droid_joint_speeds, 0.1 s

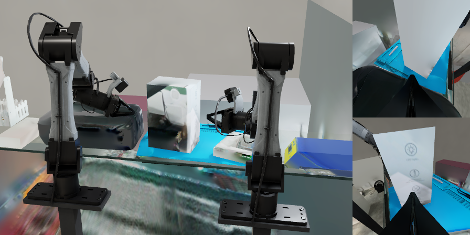R joints 1 106 28 68 -64 -2, 343 -92 126, 41 91 -8, 90 -42 -13, 0. L joints 13 104 59 -23 63 63, 380 183 114, 36 -83 -43, -91 -41 3, 0. Camera -841 -181 580, 92 16 -36, 17 -99 0

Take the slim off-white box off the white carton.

[0.00, 0.00, 0.00, 0.00, 0.00, 0.00, 1.00, -0.03, 0.10, 0.01, 0.03, 0.04, 0.07, 1.00]
